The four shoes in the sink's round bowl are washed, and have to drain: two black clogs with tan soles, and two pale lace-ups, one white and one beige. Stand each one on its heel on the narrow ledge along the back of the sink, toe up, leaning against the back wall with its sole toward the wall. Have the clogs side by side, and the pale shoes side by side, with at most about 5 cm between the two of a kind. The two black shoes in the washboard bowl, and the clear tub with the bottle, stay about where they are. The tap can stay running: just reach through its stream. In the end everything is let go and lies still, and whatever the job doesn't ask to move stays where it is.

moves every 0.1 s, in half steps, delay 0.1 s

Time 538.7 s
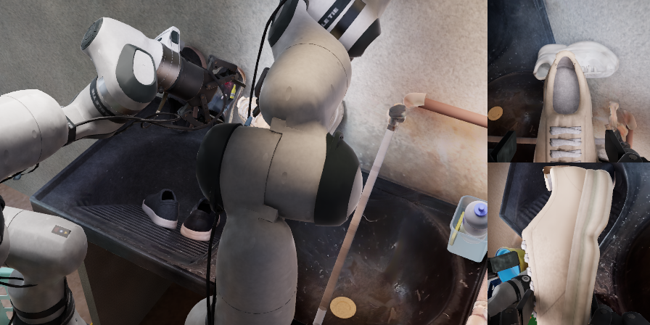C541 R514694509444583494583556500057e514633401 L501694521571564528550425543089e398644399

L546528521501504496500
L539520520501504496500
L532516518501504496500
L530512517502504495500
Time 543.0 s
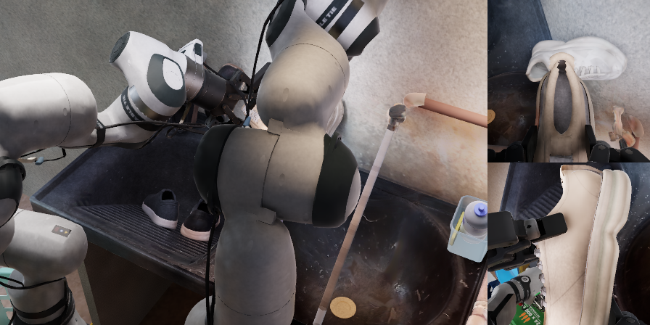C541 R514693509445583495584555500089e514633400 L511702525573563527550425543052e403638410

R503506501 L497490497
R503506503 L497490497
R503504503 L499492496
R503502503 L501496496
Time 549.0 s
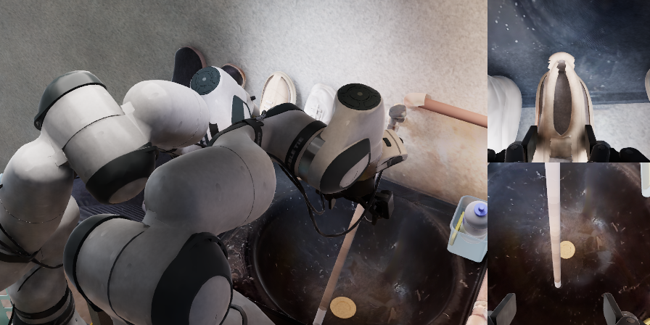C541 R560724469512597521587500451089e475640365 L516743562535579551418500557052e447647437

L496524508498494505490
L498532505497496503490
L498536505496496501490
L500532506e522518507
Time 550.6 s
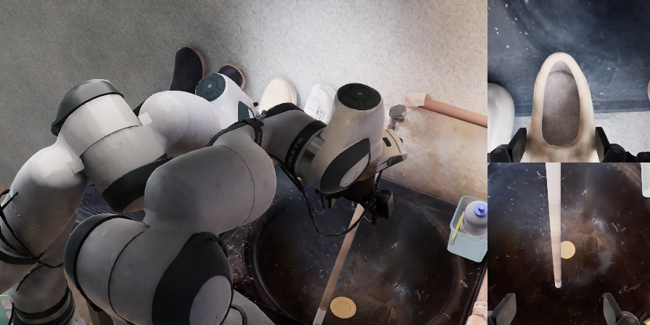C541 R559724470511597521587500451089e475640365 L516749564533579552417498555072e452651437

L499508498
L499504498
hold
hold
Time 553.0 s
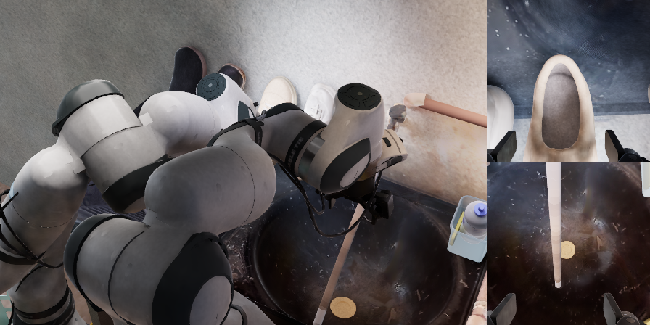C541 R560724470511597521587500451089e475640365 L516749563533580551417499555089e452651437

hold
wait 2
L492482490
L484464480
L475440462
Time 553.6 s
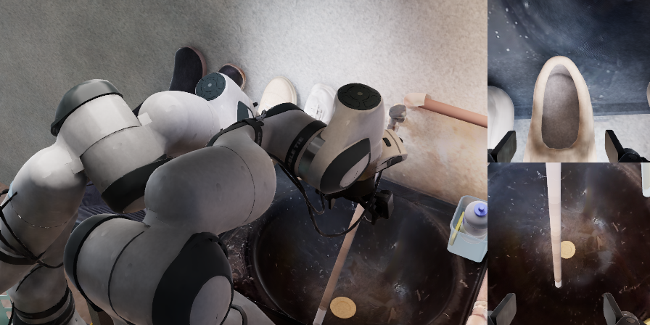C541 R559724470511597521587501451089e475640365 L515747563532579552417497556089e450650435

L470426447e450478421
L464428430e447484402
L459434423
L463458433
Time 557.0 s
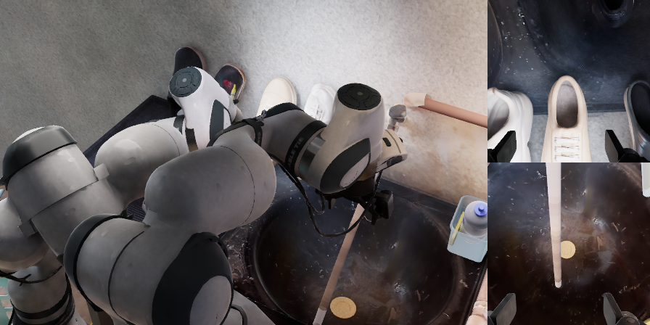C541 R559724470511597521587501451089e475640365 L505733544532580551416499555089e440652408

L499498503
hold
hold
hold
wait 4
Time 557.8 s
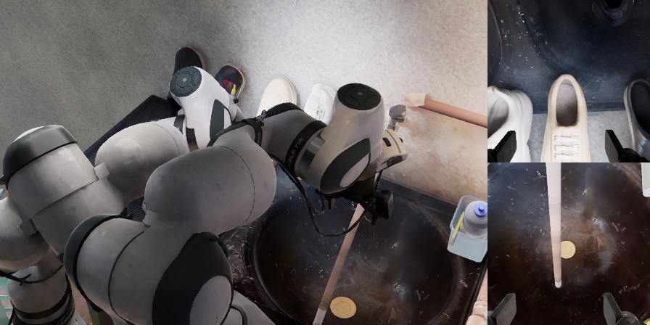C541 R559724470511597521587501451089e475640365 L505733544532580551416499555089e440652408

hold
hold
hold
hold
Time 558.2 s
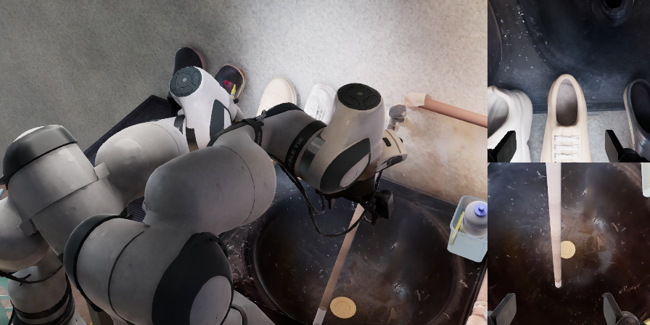C541 R559724470511597521587501451089e475640365 L505733544532580551416499555089e440652408

hold
hold
hold
hold
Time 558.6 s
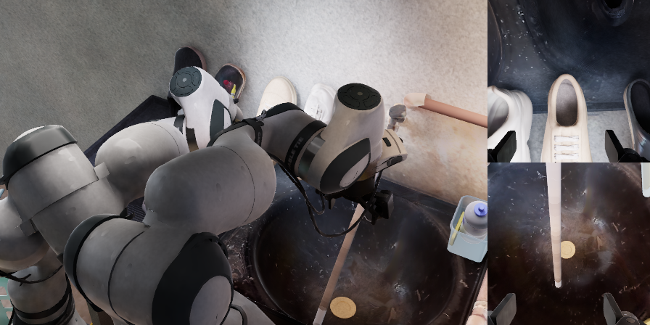C541 R559724470511597521587501451089e475640365 L505733544532580551416499555089e440652408

done
